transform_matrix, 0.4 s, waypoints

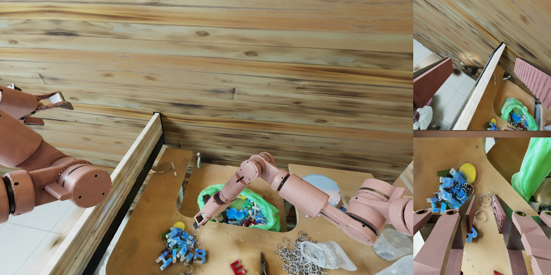R 433 20 56, 4 43 -90, 56 -76 -33, 24. L 527 406 462, 79 -1 -62, 28 -88 37, 81. Base. Camera 57 0 743, 79 -1 -61, -1 -100 0
right matrix: 0.826 0.563 0.042 0.433 0.494 -0.757 0.428 0.020 0.273 -0.332 -0.903 0.056; gripper: 0.024
left matrix: 0.547 0.283 0.788 0.527 0.469 -0.883 -0.008 0.406 0.694 0.374 -0.616 0.462; gripper: 0.081
base: 0.000 0.000 0.000

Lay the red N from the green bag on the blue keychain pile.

right matrix: 0.826 0.563 0.042 0.440 0.494 -0.757 0.428 0.009 0.273 -0.332 -0.903 0.086
left matrix: 0.545 0.283 0.789 0.527 0.470 -0.883 -0.008 0.407 0.694 0.375 -0.615 0.462
base: 0.000 0.000 0.001
